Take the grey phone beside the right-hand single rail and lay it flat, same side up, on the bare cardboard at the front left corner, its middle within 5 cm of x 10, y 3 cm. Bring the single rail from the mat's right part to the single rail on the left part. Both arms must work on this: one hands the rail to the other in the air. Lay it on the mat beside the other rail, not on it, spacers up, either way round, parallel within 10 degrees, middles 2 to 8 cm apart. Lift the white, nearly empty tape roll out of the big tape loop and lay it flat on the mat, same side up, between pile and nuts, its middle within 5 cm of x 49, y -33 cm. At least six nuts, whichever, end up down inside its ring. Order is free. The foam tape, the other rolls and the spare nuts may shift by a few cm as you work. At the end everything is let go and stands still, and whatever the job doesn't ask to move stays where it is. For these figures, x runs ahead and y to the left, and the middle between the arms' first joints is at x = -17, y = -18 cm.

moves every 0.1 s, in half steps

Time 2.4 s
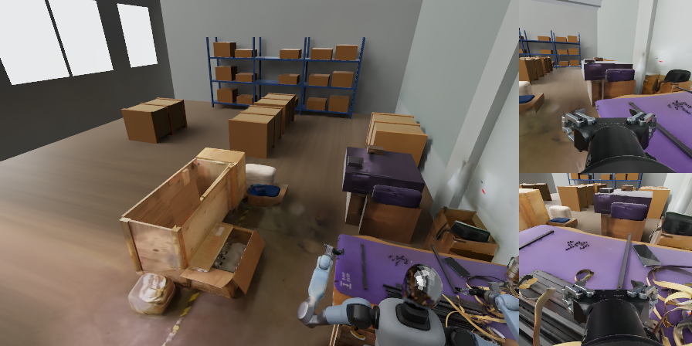C528 R823856531495559580600500506103e802808383 L648853622553527580583499445104e569863485

R506502503e503494505
R527506513496504500500e511480521
R554510525490510498500e522462545
R577514543489514497500e528448569
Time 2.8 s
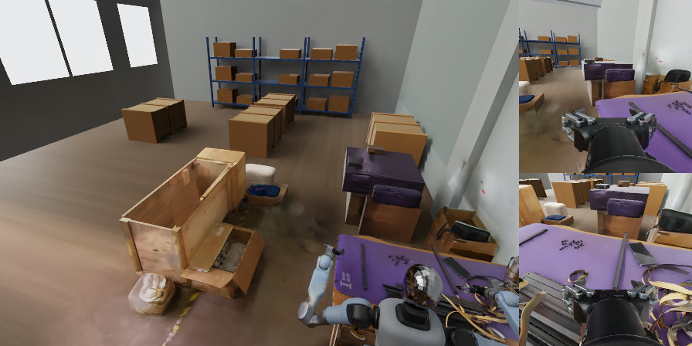C528 R829857535498562578600500502103e804803390 L648853622553527580583499445104e569863485

R588518559487514498500e529444593
R591522578487516498500e526444617
R587520596488518495500e520450635
R571530612491518496500e510466646
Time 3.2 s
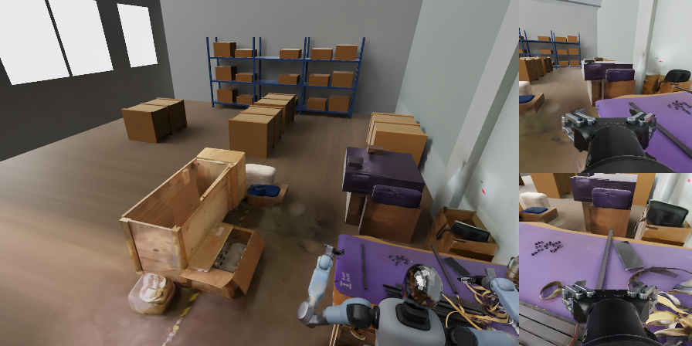C528 R844861553507568573600498492103e809794413 L648853622553527580583499445104e569863485

R550534623494516497500e498484653
R530544624495516498500e488500652
R510548621496514502500e477514644
R493550610497512504500e470524627
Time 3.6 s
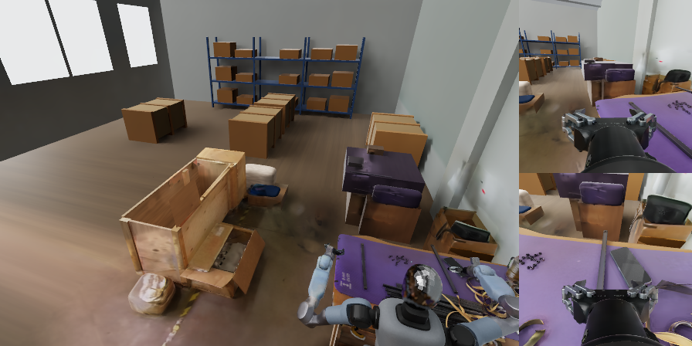C528 R846869578513570570599499483103e806793442 L648853622553527580583499445104e569863485

R490546592499510503500e469530603
R488538567501508502500e473526573
R495526537501506502500e484518542
R502510512e493508517
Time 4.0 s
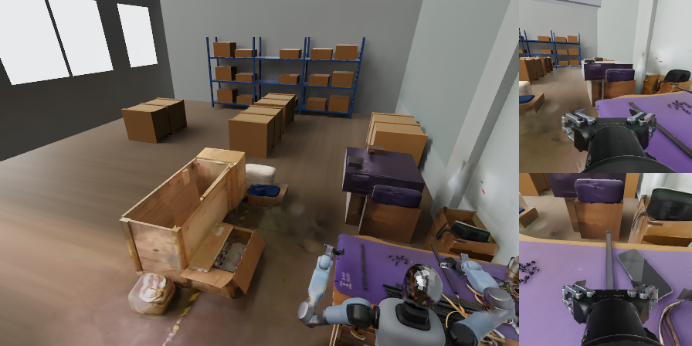C528 R843876590514571569598501479103e801797456 L648853622553527580583499445104e569863485

R505500502
R504498500
hold
hold
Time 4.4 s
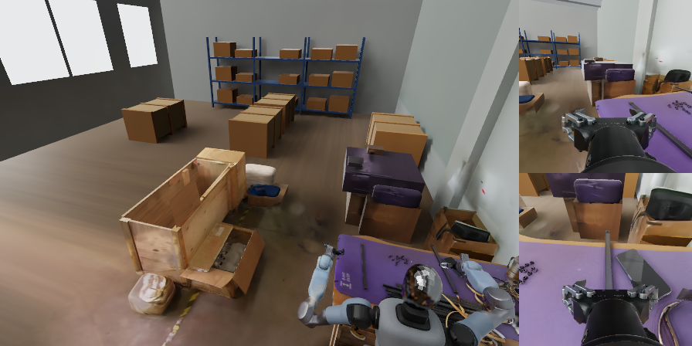C528 R844876590515571569598500479103e801798456 L648853622553527580583499445104e569863485

R502516504500500500460
R503534505500500500460
R501530502500500500460
R505526504500502500472
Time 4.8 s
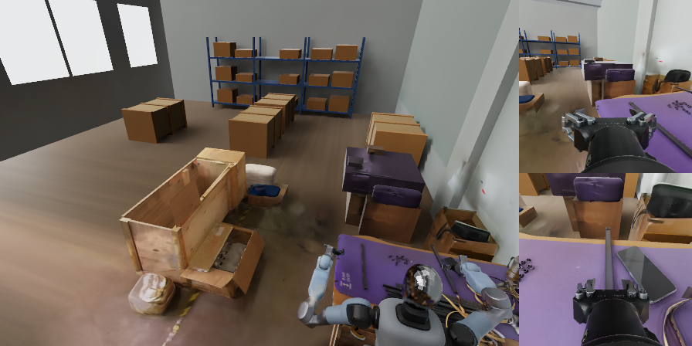C528 R844881591515570569598501479059e801800458 L648853622553527580583499445104e569863485

R506524511500502500484
R503526510500500500492
R503514505
R507510505e491496516
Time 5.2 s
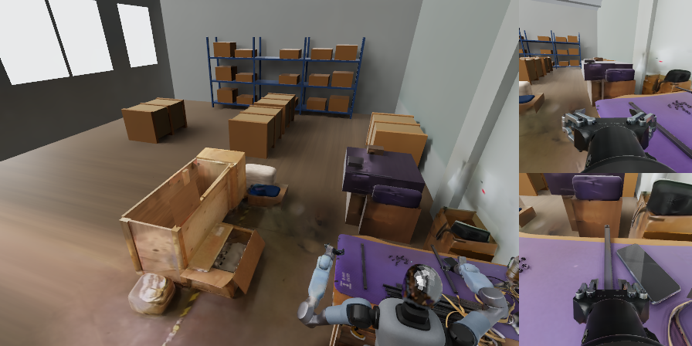C528 R844885593515570570598501478047e799802461 L648853622553527580583499445104e569863485

R503510510e487496523
R504510512
R507508510
R506512508
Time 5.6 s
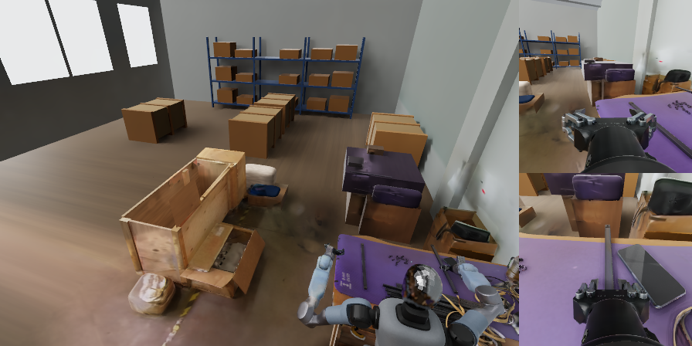C528 R845886595515570570598501478047e797803465 L648853622553527580583499445104e569863485

R504512507
R505506504
hold
hold
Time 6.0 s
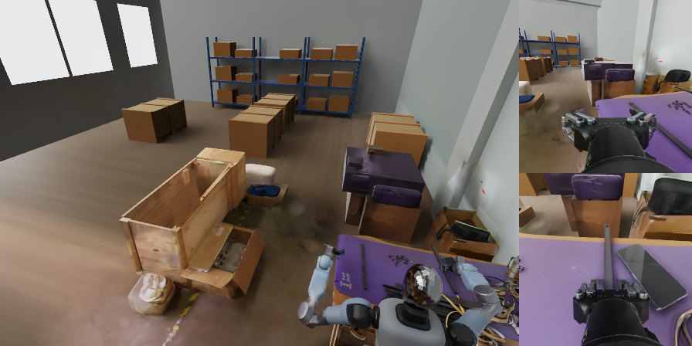C528 R845887596515570570598501478047e796804466 L648853622553527580583499445104e569863485

hold
hold
R499502498498500501460 L500500500500500500460
R499502498498500501460 L500500500500500500460
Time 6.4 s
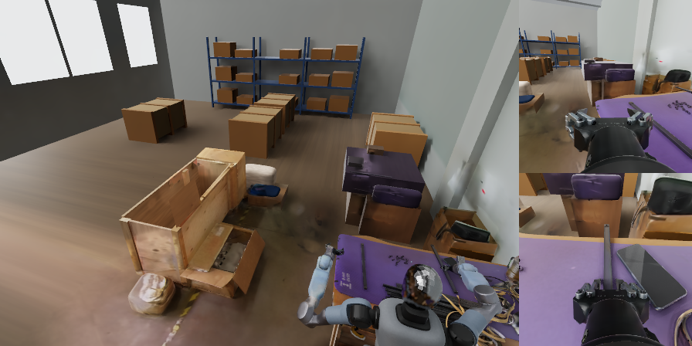C528 R845887596515570569598501478028e796804466 L648853622553527580583499445086e569863485

R497502499500500500465 L500500500500500500460
R498502501499500498480 L500500500500500500476
R498502501500500500480 L500500500500500500489
R500502500500500500480
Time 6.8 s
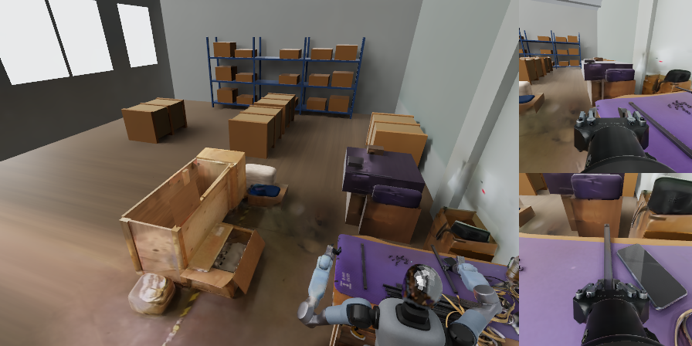C528 R845887596515570569598501478021e796804466 L648853622553527580583499445053e569863485

R500502500
R498502501
R500500500
R500470500
R500442500
R502420504 Le475474504
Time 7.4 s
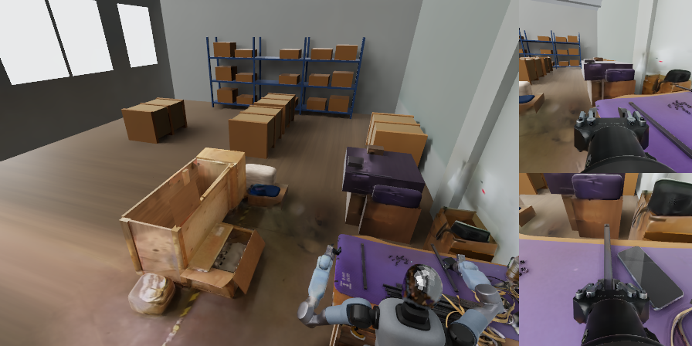C528 R845882596515571569598501478021e797800465 L648853622553527580583499445053e569862485

R504414503 Le469466505
R501416502
R499416503502498499490
R489418501502494499490e501448488 Le473468505
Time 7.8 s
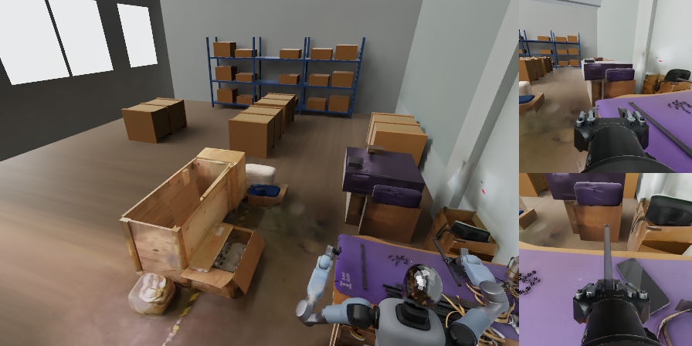C528 R844869596515571569598501479021e798794462 L648853622553527580583499445053e566860486

R478420498502490499490e499444485 Le467460506
R480434497502492499490 L496502502
R471448497502488499490
R462456493500484500490 Le478468505
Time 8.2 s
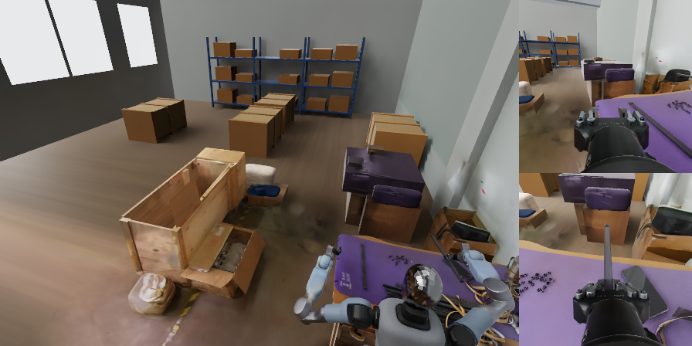C528 R838857595509571570599500487021e798785459 L648853622554527580583499445053e562855486

R452462494501482502490 Le472462506
R450466495503480501490 L496502500
R444480493502478499490e495464487
R443482492502478499490e494462489
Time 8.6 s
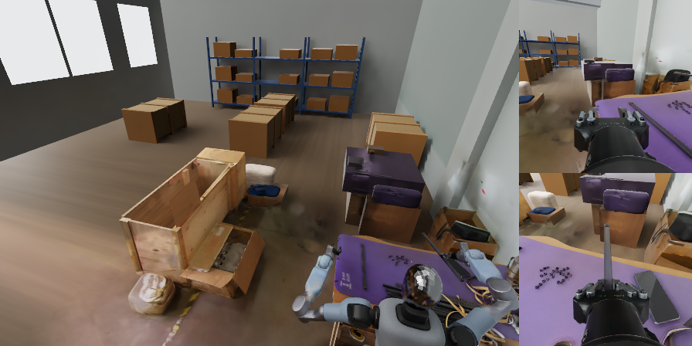C528 R827853593498571570600501502021e798780456 L648853622553527580583499445053e560852487

R441488491502478499490 Le480470504
R442490493502478499490 Le479466507
R443494492500478500490 L519490490499510507500
R443490494502478499490 L541482478497520511500
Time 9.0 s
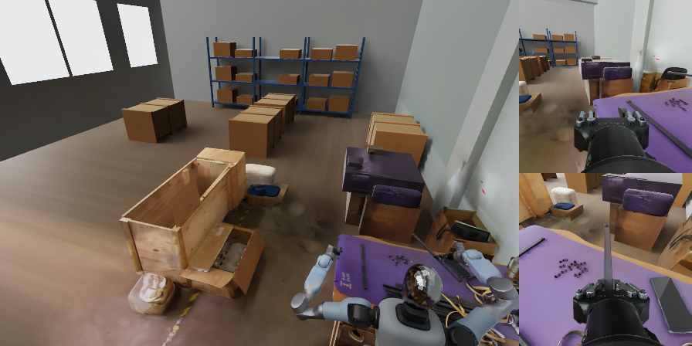C528 R816853591488571569599501516021e798777455 L649854621555529579582500443053e558848488

R443490494503478501490 L549470476498524513500
R440490493503478501490e493480499 L549470476498522513500e488444536
R445492491502480499490e492478502 L547474477495522512500e488440538
R442490493500478500490 L546476476496524514500
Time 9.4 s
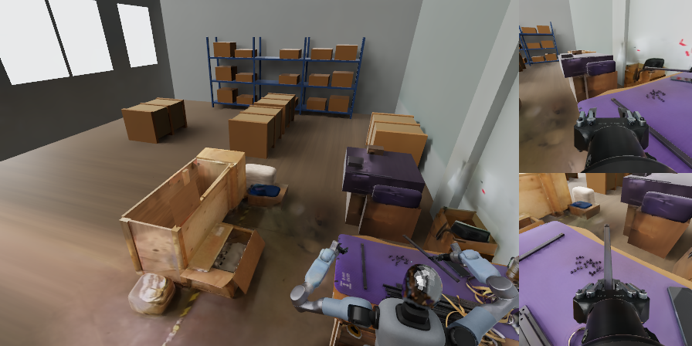C528 R803853589476571566594501533021e797774455 L661848615566537566569506428053e557839496

R440490493500478500490 L545478478496524514500
R443490494502478499490 L545480478496522514500
R440490493503478501490 L549478476495522512500e508452541
R440492493503478501490 L550480475495524512500e506444542
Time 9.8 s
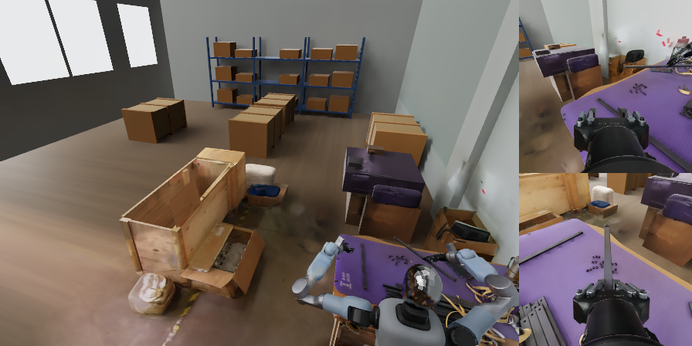C528 R791853587466571562588501547021e796773456 L672845609572546552555509417053e560833504

R442492493502478499490 L543484479496524514500
R440490493502478499490 L543486479496524514500
R441490495502478499490 L549488476496524514500
R441492495503478501490 L547488477496524514500
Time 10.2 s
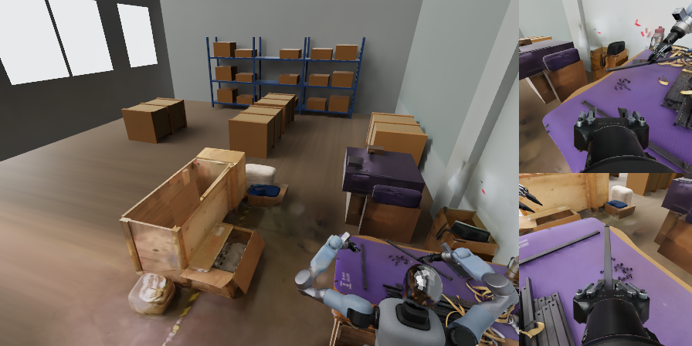C528 R779853585457571556580501561021e794772458 L682842603575555537537511408053e565825513

R441490495501478502490 L545492478496524514500
R440492493500478500490 L543494479496524514500
R444490496502478499490 L545496478496524514500
R443490494503478501490 L543496479496524514500
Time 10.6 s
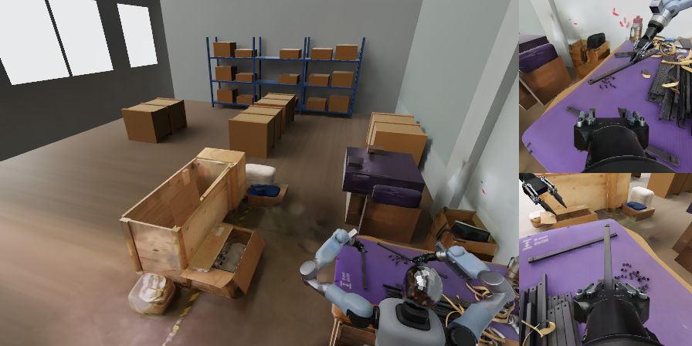C528 R768853583449571549570501571021e792772461 L691841598575563523521511403053e571816521

R443492494503478501490 L545498478496522514500e543444538
R444490496502478499490 L544500481496522514500e547438536
R444490496502478499490 L543500479496524514500
R444490498503478501490 L542502482494524514500
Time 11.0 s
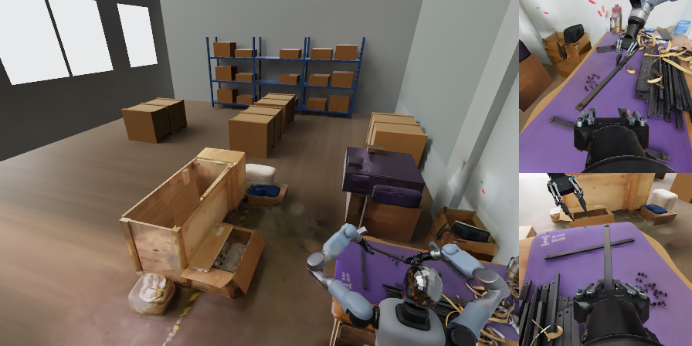C528 R756853581442571540557501582021e790772466 L702841592570571508502509400053e582807529

R445492495503478501490 L542502482496524514500
R445492495502480499490 L545502483495524512500
R445490495502480499490 L542502482495522512500e569442522
R444490496503478501490 L542502485496522514500e574438520
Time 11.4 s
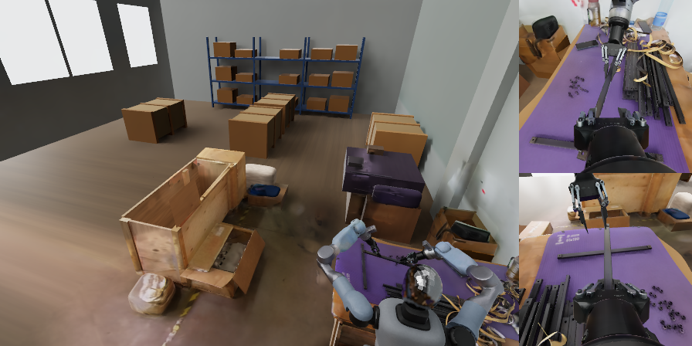C528 R742853579436571529542501591021e786772471 L714841585562578490480504402053e598798536

R444492498503478501490 L538502486497522515500
R446492497503478501490 L541504487496522514500
R469490501503488501490 L531518495498512508500
R493490504 L520530503e523484501
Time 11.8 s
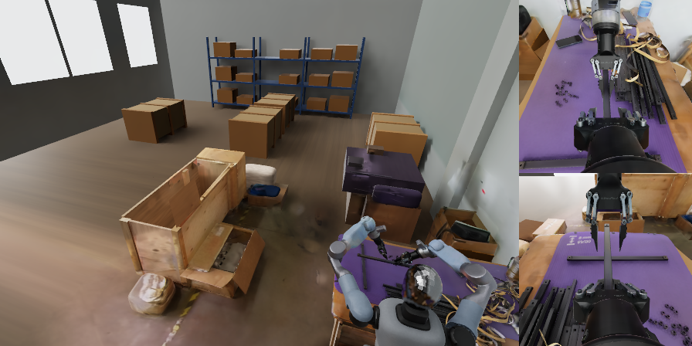C528 R733854577432571521531501595021e782773475 L723843581554582481467499405053e613792538

R506492506 L510536506e502488499
R505492504 L506534503
R505492504 L507524501
R505492504 L501516502
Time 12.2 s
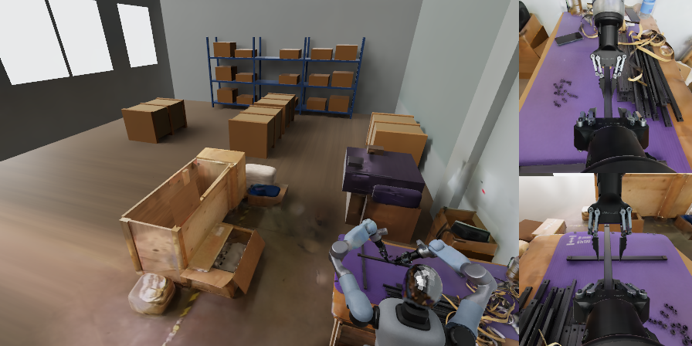C528 R734853578432570522531501595021e782773475 L726849581553583481468500405053e615791538

R505492504 L499514503
R502494504 L499514503e496482497
L501516502e498480496
L497516506
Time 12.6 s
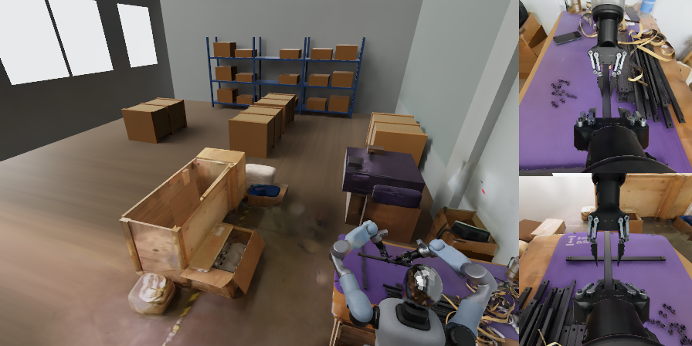C528 R734853578432570522532500595021e782773475 L727851580553583481468499405053e616790538

L500512504
L502512504
L497510504
L494506506e495490498
